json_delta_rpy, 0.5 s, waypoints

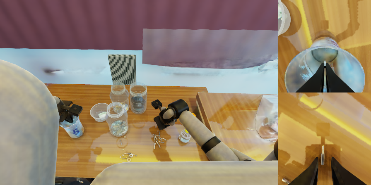R 465 -58 17, 30 15 -94, 48 -88 1, 19. L 429 385 108, -5 -20 -98, -97 24 0, 3. Base. Camera 64 58 672, 70 0 -71, -1 -100 0

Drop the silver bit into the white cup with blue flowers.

{"right": {"position": {"x": 0.0, "y": 2.0, "z": -2.0}, "rotation": {"roll": 0.0, "pitch": -0.1, "yaw": -0.5}, "grip": 0.23}, "left": {"position": {"x": 0.0, "y": -2.0, "z": -10.0}, "rotation": {"roll": -0.1, "pitch": 0.0, "yaw": 0.5}, "grip": 0.00}, "base": {"forward": -0.7, "left": 0.7, "turn_left": -0.1}}
